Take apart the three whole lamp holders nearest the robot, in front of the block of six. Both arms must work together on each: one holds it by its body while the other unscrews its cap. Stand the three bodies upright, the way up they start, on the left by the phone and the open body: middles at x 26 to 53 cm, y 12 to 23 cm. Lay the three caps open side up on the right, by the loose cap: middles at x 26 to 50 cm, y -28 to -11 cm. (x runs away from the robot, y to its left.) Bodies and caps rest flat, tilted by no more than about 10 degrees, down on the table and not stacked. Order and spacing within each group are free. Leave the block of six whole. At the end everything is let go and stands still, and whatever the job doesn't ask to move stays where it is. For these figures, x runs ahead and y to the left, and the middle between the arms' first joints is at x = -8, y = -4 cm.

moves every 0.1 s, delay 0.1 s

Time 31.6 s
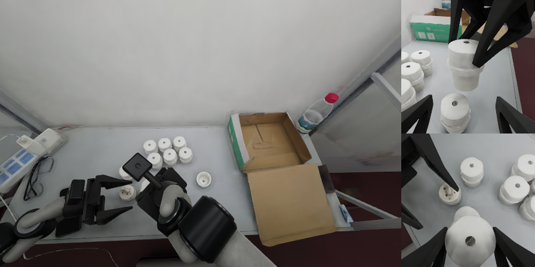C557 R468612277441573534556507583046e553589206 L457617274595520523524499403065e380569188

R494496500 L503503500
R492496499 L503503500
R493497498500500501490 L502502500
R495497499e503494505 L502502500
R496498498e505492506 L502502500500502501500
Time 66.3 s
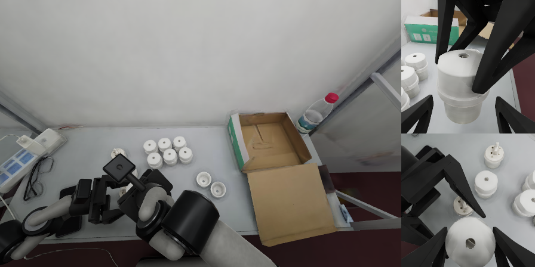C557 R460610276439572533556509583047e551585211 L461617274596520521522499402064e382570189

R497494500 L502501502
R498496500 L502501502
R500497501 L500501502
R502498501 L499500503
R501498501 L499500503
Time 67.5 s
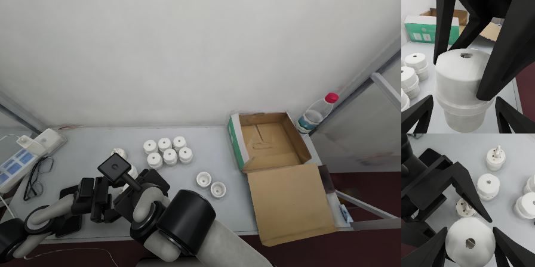C557 R459608275439572533556509583047e550586212 L462617274596520521522499402064e382571189

L500500500500500500460
L500500500500500500460
L500499500500500500461
L500499500500500500461
L500499500500500500461
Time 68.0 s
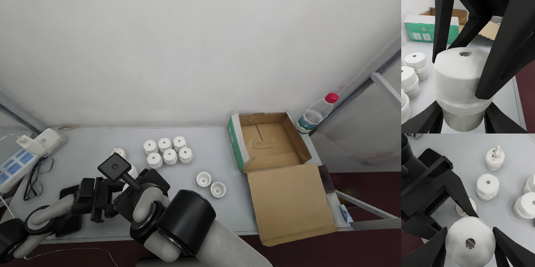C557 R459608275439572534556509582047e551584212 L462617274596521521522499402039e382571189

R499499499501491501490
R499500499502483501490
R500499500503479501490
R501499500503480500490
R501499500503480500490
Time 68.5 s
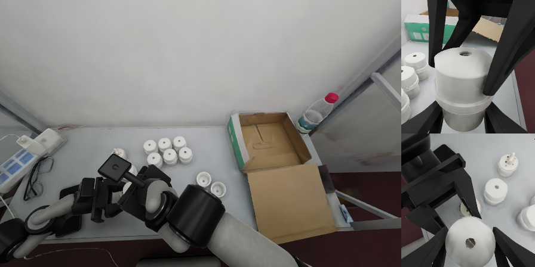C557 R459608275431570519533507594046e558574216 L462617274595521521522499402039e382571189

R501499500503479500490
R501498500503479500490
R501498500503480500490
R500498500503480500490
R500498499503479501490
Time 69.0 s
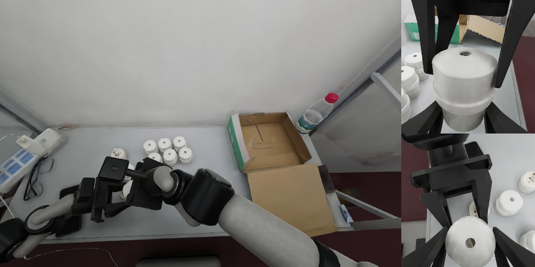C557 R459608274427569496498503600046e561563220 L462617275595521521522499402039e382571189

R501498500503479500490
R501499500503480500490
R500498500503480500490
R500498500503479500490
R500498500503479500490
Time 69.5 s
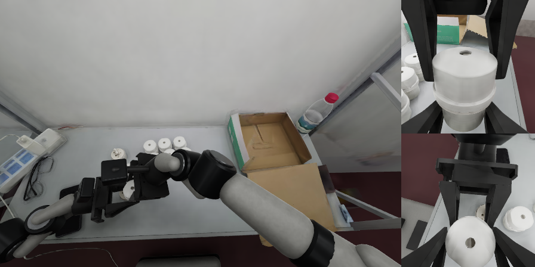C557 R459608273431568476466499594046e558560223 L462617274596521521522499402039e382571189

R500499499503479500490
R500499499503479501490
R500498499503479501490
R500498499502481500490
R500498499502483499490
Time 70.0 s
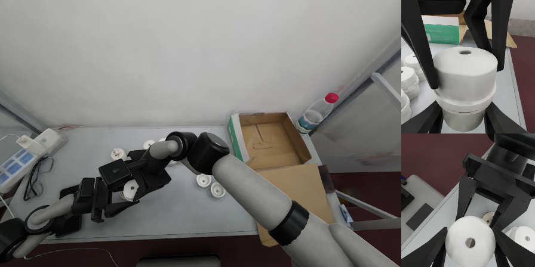C557 R459607273444569454433494574046e551560229 L462617274596521521522499402039e382571189

R500499499502490500490
R500499500501497500490e497493504
Re500492503
R500499502
hold
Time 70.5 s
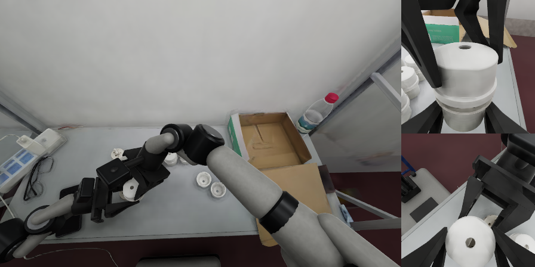C557 R460606272448570450427494568046e547559231 L462617274595521521522499402039e382571189

hold
hold
R501501501500500500522
R501500501500500500522
R500500501500500500520
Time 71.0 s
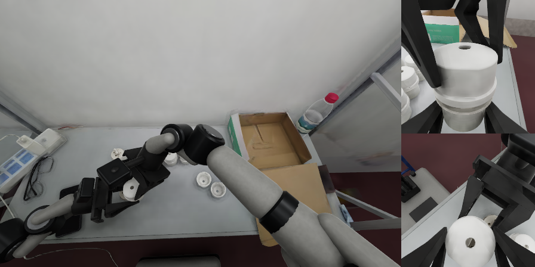C557 R460607273448569451427493568063e547559231 L462617274595521521522499402039e382571189

hold
hold
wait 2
R503496503504499501500 L500499500497501499490
R505491506508499501500 L500498499493501499490
R507489508511500502500 L500498499490502499490
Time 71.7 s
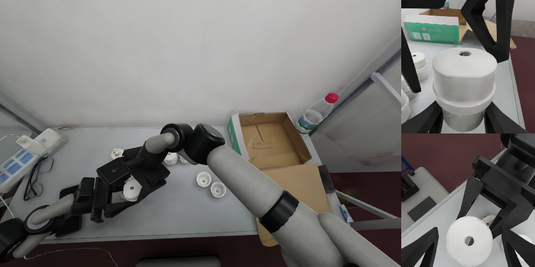C557 R460606273447570452426490567066e548558231 L462617274596521520522496402039e382570189

R508489509511500502500e511483499 L500496499491502498490
R506494506506500501500e506484501 L500496499495501498490
R506493506510499501500 L500498499490502498490
R506493507516499503500 L500498497484503498490
R507495505519499503500 L499495499482503497490
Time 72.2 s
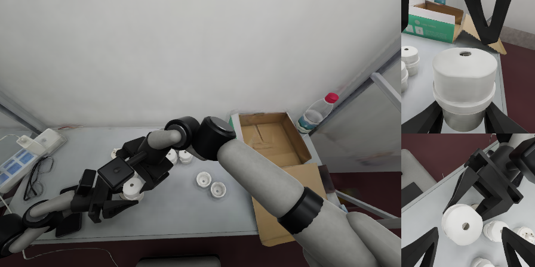C557 R461601278444575466427474563066e552553230 L462617274597520515519479404039e382569191

R506496504520499503500 L501493499482503496490
R505498501520498503500 L501495499482503496490
R504500500519498504500 L502495498482503496490
R504502500519499504500 L501494499482503496490
R504506498518499503500 L501493499482503496490
